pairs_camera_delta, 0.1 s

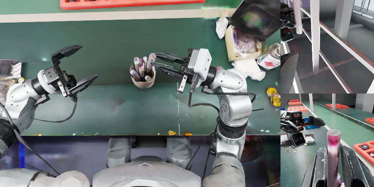R 36 -77 466, -95 -32 4, 32 -94 12, 13. L -133 -77 497, 88 -48 -2, -47 -86 19, 82. Camera 701, -4 -11 -99

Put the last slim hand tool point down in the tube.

R: position x=+1 y=+2 z=+15 rotation rx=+0.1 ry=-0.1 rz=-0.1 grip=-13 | L: position x=+0 y=+0 z=+0 grip=+1
